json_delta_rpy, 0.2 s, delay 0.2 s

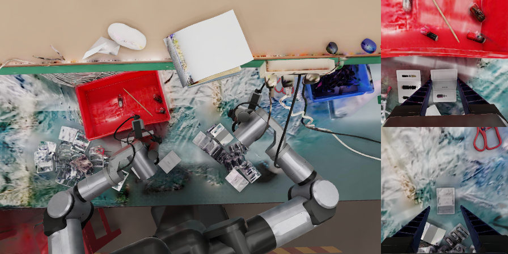R 308 -474 70, 25 -22 -94, -68 -73 0, 79. L 383 -52 24, 34 -5 -94, -15 -99 0, 61. Camera 279 -217 1071, 7 -3 -100, -39 -92 0

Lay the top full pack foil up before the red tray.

{"right": {"position": {"x": 0.7, "y": -0.3, "z": -0.3}, "rotation": {"roll": -0.2, "pitch": -0.1, "yaw": 0.0}, "grip": 0.77}, "left": {"position": {"x": -0.2, "y": -0.6, "z": 0.0}, "rotation": {"roll": 0.0, "pitch": -0.1, "yaw": -0.1}, "grip": 0.24}}
